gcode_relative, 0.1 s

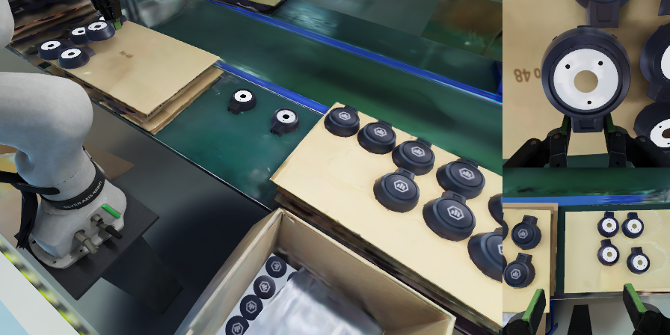R 350 -523 391, 49 -1 -87, 2 -100 2, 91. L 470 914 157, 0 -1 -100, 1 100 -1, 42. Camera -44 -21 626, 49 32 -81, 57 -82 2

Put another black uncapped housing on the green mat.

T2 G91 G1 X-2.1 Y-8.8 Z0.3 A-0.1 B0.0 C-0.2 S2.4
